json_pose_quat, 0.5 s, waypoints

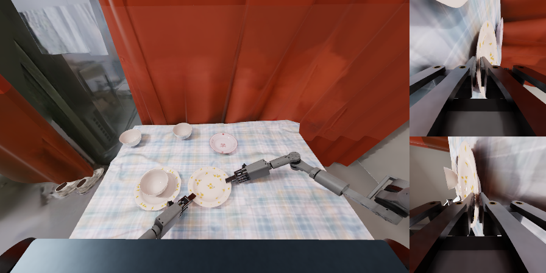R 396 -117 39, -14 89 -44, 6 -43 -90, 6. L 313 67 37, 73 -54 -43, 28 -33 90, 6. Base. Camera 59 2 696, 71 1 -71, 0 -100 -1
{"right": {"position": [0.396, -0.117, 0.039], "rotation": [0.528, -0.846, -0.062, 0.045], "gripper": 0.006}, "left": {"position": [0.313, 0.067, 0.037], "rotation": [0.465, 0.773, 0.343, 0.264], "gripper": 0.006}, "base": [0.000, 0.000, 0.000]}

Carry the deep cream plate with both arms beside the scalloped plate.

{"right": {"position": [0.397, -0.117, 0.036], "rotation": [0.528, -0.846, -0.064, 0.047], "gripper": 0.000}, "left": {"position": [0.314, 0.067, 0.036], "rotation": [0.466, 0.772, 0.340, 0.267], "gripper": 0.000}, "base": [0.000, 0.000, -0.001]}
